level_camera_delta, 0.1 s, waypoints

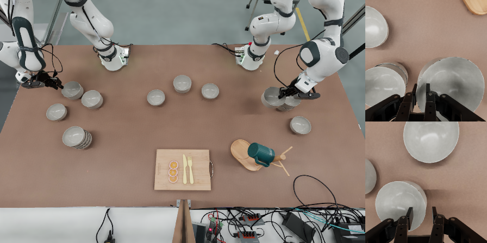R -845 959 613, 14 99 1, -99 14 -3, 40. L 591 871 489, -13 99 1, -99 -13 -5, 19. Camera 1047, 0 94 35, 100 0 0

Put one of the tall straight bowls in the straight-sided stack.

R502500501500500500499 L571487524498503500482
